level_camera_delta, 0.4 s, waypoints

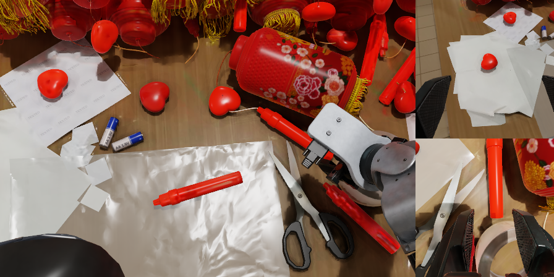R 163 673 204, -30 86 41, 62 -15 77, 34. L -390 533 55, 17 59 79, 98 0 -20, 82. Camera 751, -1 95 32, 100 1 0

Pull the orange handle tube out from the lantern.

R485556534501495495501 L500500500
